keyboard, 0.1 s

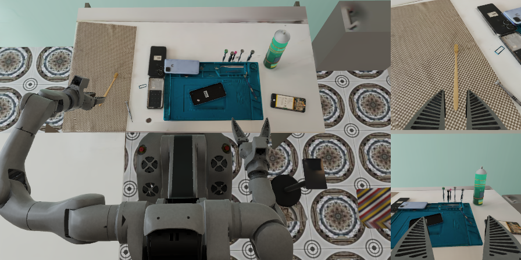R 217 1043 376, 1 36 93, 100 0 0, 119. L -426 1190 541, 19 87 46, 92 0 -39, 43. Camera 1244, 1 95 31, 100 -1 0

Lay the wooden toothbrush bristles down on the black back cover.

R> x1 L> f2 w1 x8
